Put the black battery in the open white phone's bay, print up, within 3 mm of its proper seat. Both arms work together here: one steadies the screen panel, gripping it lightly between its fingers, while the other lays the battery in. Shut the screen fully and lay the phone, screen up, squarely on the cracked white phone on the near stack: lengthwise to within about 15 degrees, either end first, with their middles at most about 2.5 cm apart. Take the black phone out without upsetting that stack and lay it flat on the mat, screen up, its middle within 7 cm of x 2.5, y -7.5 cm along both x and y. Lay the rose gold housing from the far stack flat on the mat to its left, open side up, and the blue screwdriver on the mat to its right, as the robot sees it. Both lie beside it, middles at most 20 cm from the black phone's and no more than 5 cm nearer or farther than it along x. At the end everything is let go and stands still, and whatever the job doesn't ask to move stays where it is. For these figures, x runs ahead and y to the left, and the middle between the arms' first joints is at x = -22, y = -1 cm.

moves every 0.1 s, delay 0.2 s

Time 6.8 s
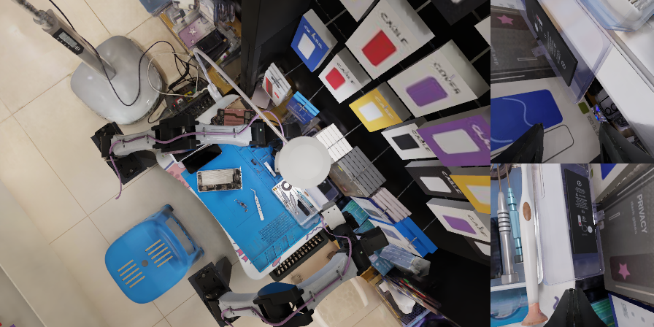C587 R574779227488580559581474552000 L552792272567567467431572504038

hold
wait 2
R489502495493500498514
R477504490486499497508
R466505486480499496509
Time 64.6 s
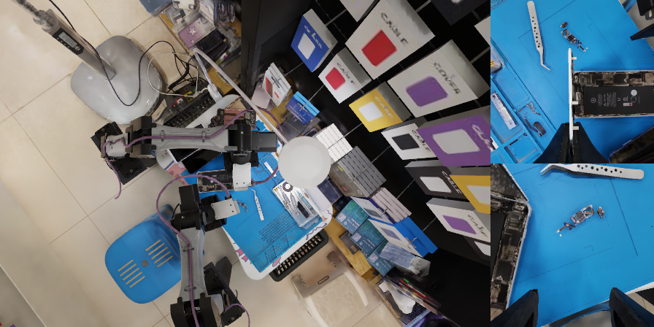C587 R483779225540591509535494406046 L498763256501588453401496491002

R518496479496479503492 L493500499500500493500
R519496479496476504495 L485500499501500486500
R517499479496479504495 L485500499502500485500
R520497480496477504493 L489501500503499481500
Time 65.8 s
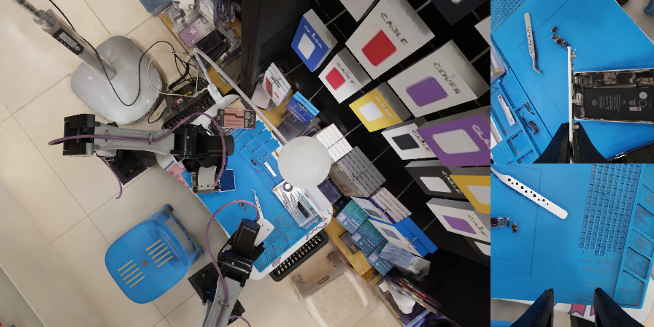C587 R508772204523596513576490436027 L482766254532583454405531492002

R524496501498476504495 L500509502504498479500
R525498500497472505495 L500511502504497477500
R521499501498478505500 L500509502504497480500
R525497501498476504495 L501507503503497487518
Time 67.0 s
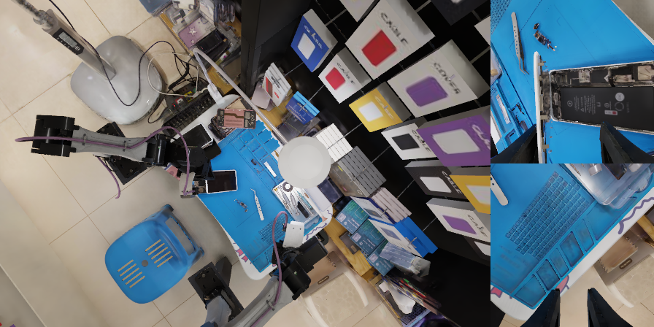C587 R537765198507599510599494487017 L470776252549578461414552496044

R509504500499486505500 L487516502509494510520
R494507502500491505500 L487518503510493511520
R492507504501494505500 L488522502511492514521
R494507505502497504500 L490521500512492516510
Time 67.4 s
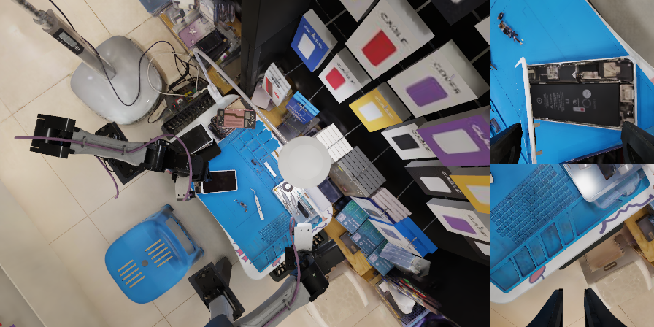C587 R544764196503600507600497504014 L464781252540586469409541497073

R495507506502498503500 L499518501512491516506
R496507505501499503500 L504516501513492515500
R497507504 L507518501513492515500
R498506503 L506520502513492515500
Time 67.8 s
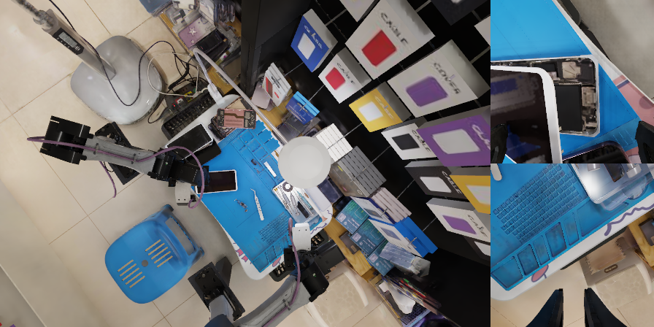C587 R543764196501600508600498507014 L459788250524595480403523497088

R498504502 L508522502513492516500
L509523502513493516500
L507516502510495511500
L503509503507497506500
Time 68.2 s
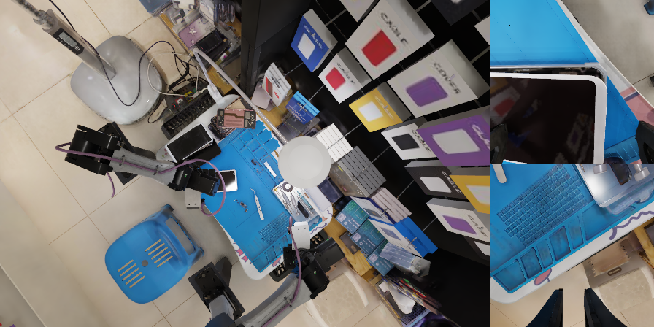C587 R542765197499600508600501507014 L461794249507599492400507493088

L496508505505498504500
L495508506504498504500
L495508506504498504500
L495508506504498504500
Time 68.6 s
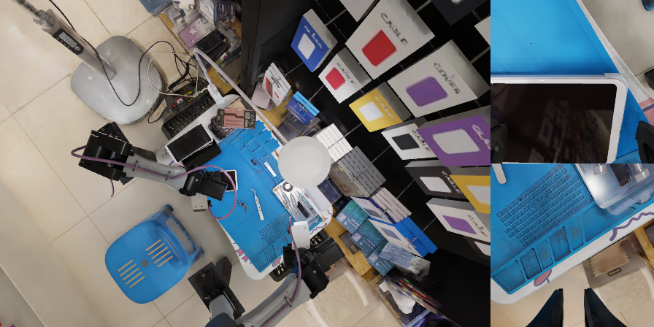C587 R542765197499600508600501508014 L463796248503600496400503491088

L500500506504499503500
L505492506503499503500
L509485506503499502500
L514479504
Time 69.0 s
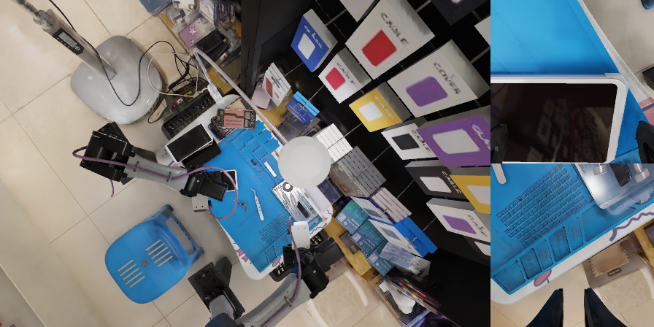C587 R542765197499600508600501508014 L463795249502600498400501491088

L514482503501476499500
L510489503500454499500
L505496503500434499500
L505498503500424499500
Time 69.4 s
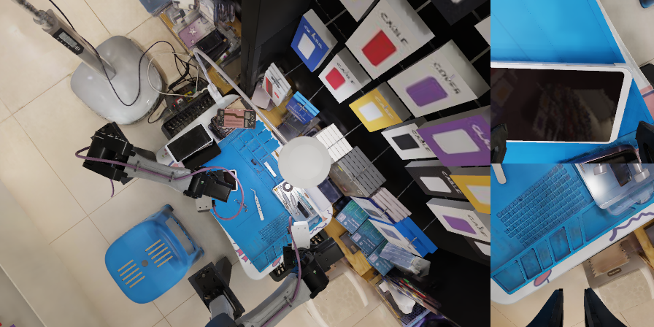C587 R542765197499600508600501508014 L466791249499600500402499481088

L507498501500419498500
L507498501501417497500
L515496501500432497500
L523493502500448497500
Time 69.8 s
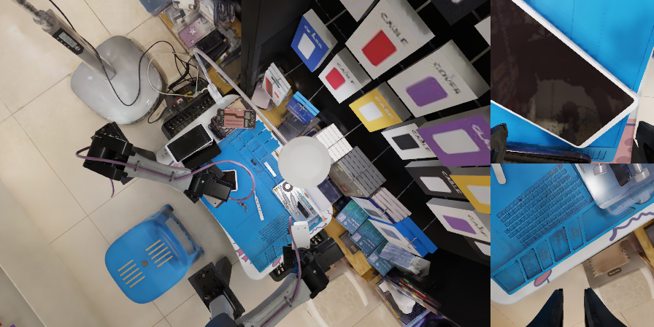C587 R542765197499600508600501507014 L465791250497600502436500423088

L523493501500468496500
L524492502500476496500
L520492502500481497500
L521492502500483497500
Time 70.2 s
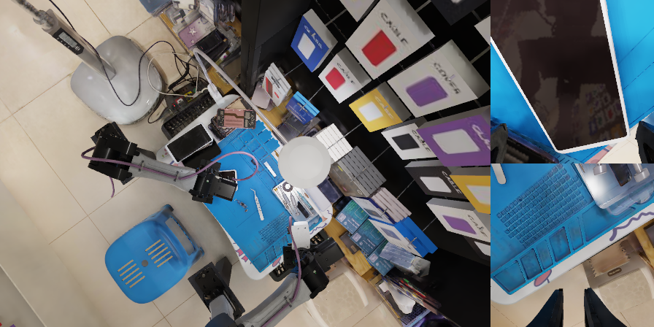C587 R542765197499600508600501507014 L469790250497600502480501402088

L517494502499487497500
L514494502499489497500
L514494502499490497500
L517494502500490497500
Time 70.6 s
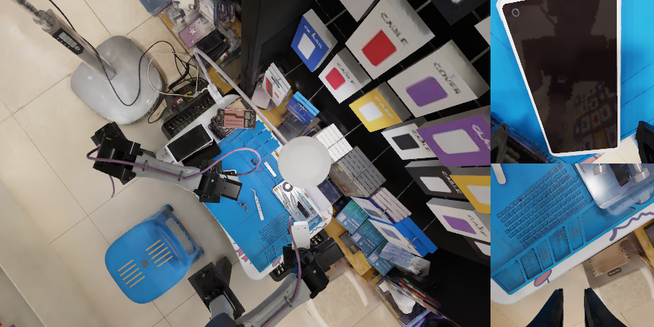C587 R542765197499600508600501507014 L472789250497600502495502400088

L519494501500490496500
L518494501500490497500
L514495502499492497500
L511495502499495497500
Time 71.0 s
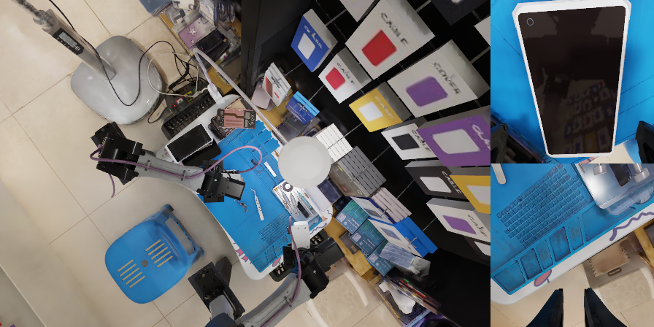C587 R542765197499600508600501507014 L475788250497600502504502400088

L509496502499497497500
L509496501499498497500
L509496500499499496500
L510496500499499496500
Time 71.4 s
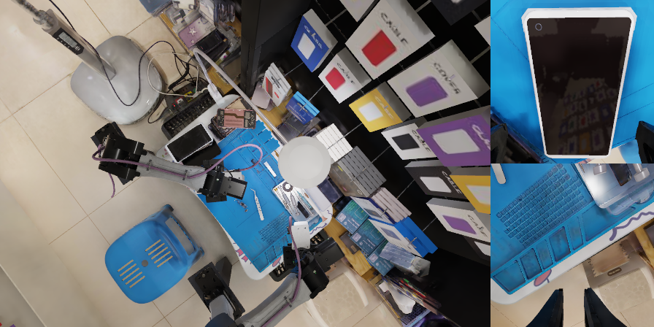C587 R542765197499600508600501507014 L476788250496600502509503400088

L509497500500499496500
L509497500499500496500
L507498499
L505498499
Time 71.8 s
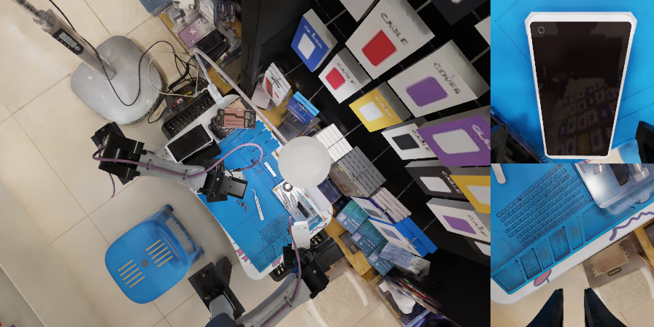C587 R542765197499600508600501507014 L476787251497600502509502400088

L503498499
L501498499
hold
hold
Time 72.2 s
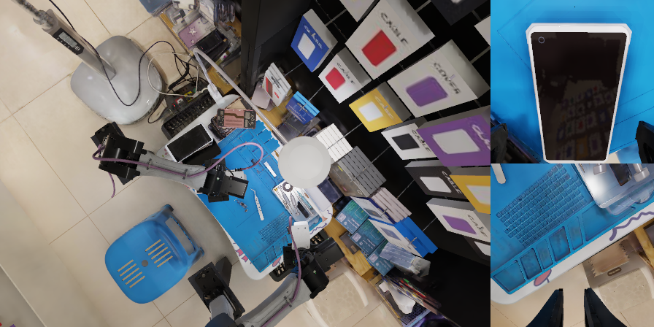C587 R542765197499600508600501507014 L478787250499600501510501401088

hold
L495510498
L491521497
L488527496
L488528497
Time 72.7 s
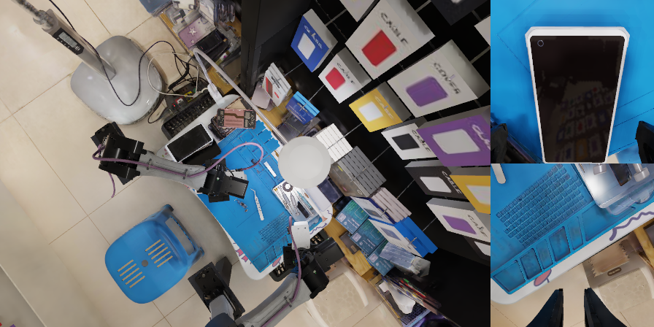C587 R542765197499600508600501507014 L478788250500600501510501401088

L494523496
L497522496
L496519498
L494516498
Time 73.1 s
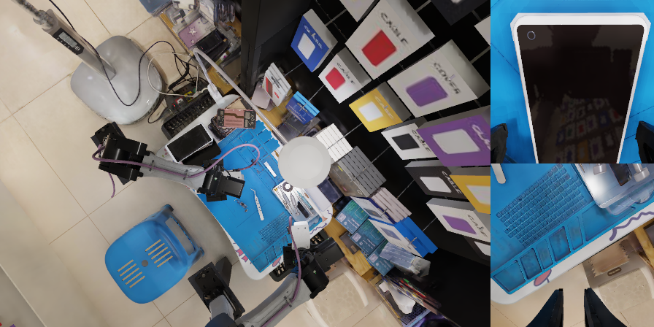C587 R542765197499600508600501507014 L476794250501600501509501400088

L492513499501500503500
L491511499501500504500
L490511499502500504495
L490511500502500504495
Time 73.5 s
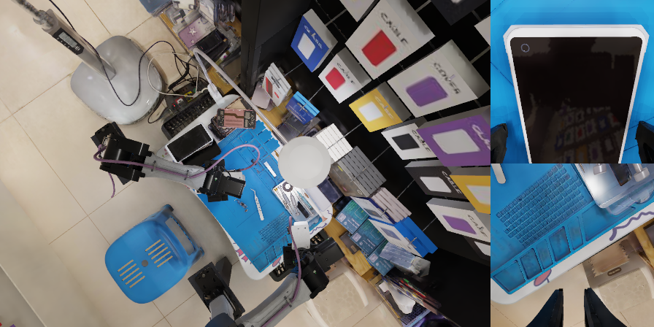C587 R542765197499600508600501507014 L477795250503600500509500400088

L491510500501500504490
L494507501501499503490
L498503501500499501490
L498502501501499501490
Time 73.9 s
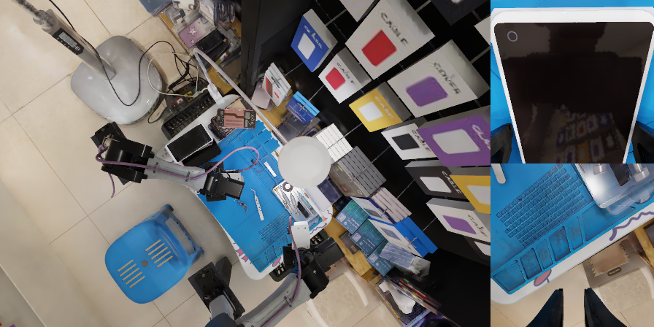C587 R542765197499600508600501507014 L476797249500600501509501400079

L498502501501500501495
L498502501501500501495
L498494501501499501495
L499486501501499501505
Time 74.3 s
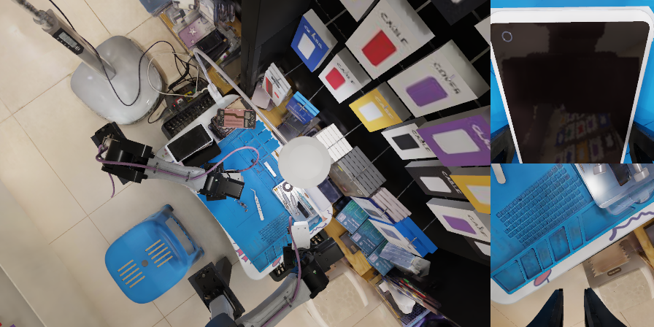C587 R542765197499600508600500507014 L476798249500600501509501400077

L494471505501496501500
L490457510501494501500
L490453515500490499500
L493451517500488497500
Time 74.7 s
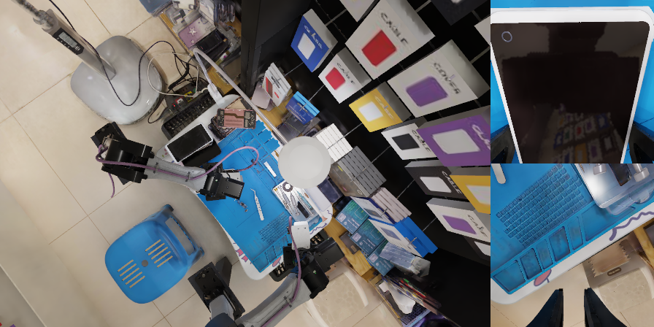C587 R542765197499600508600500507014 L474797250497600502511502401077

L493457520500485497500
L492464521500484498500
L489468523500481498500
L487468525500477498500
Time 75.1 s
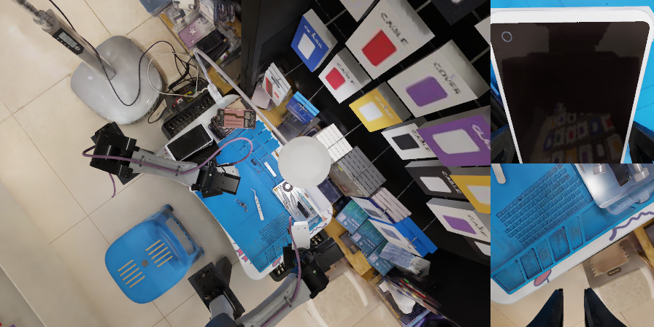C587 R542765197499600508600500507014 L471787254497600501522502402077

L485473525500479498500
L486479522500483498500
L487484518500487498500
L490486515500490498500
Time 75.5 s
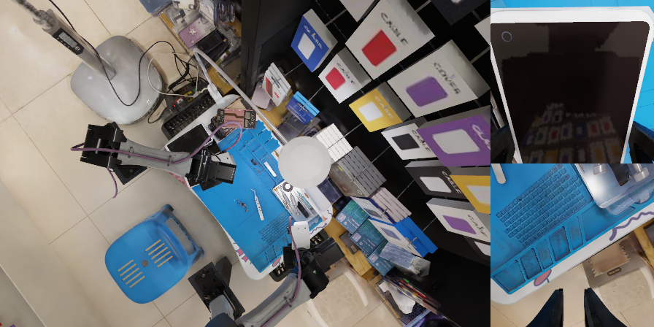C587 R542765197499600508600500507014 L468782261497600501541502409077

L493486512500492497500
L495486511500494497500
L495486510500495497500
L496486511500495496500
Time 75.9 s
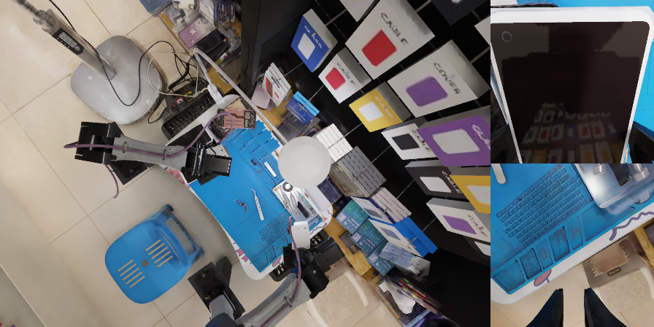C587 R542765197499600508600500507014 L465782264495600501549503413077

L495486511500495496500
L497486508500496496500
L500486506500497496500
L502486504500498496500
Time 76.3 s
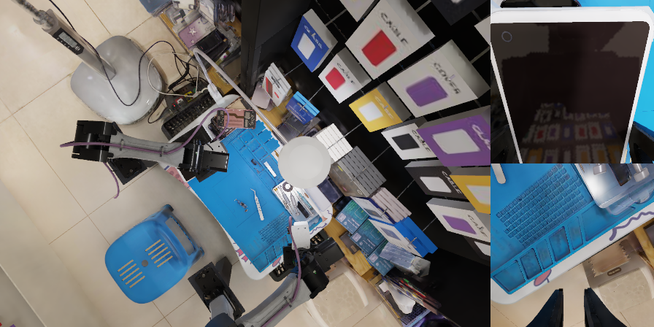C587 R542765197499600508600500507014 L463781267495600501553504415077

L502487503500499496500
L502487503500499496500
L502487504500499496500
L501488503500499497500
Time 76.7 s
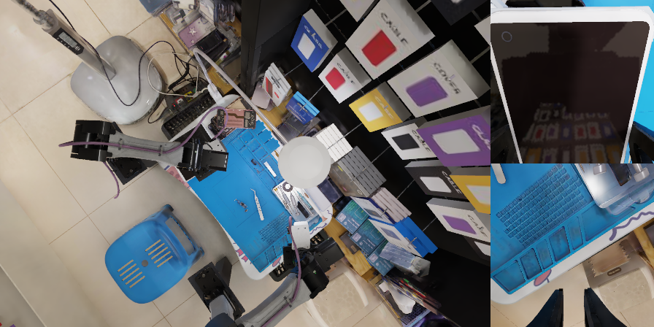C587 R542765197499600508600500507014 L462781267495600501554503416077

L500492502
L500496501
hold
L502499500
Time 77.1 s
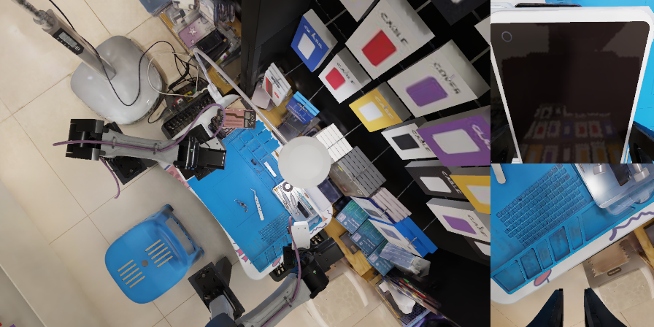C587 R542765197499600508600500507014 L462778268498600501555502417077

L503499500
L503499500
L503499500
L503499500
L502500500
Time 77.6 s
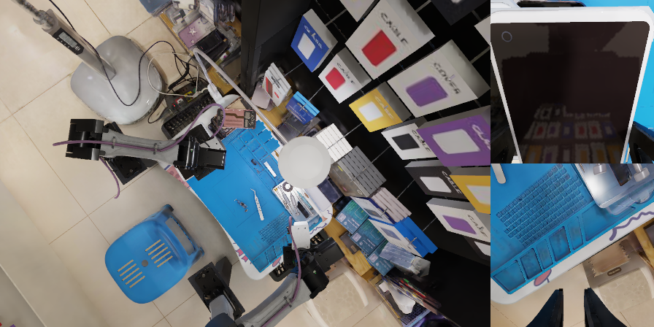C587 R542765197499600508600500507014 L462778268498600501555502417077

hold
hold
hold
L491503512
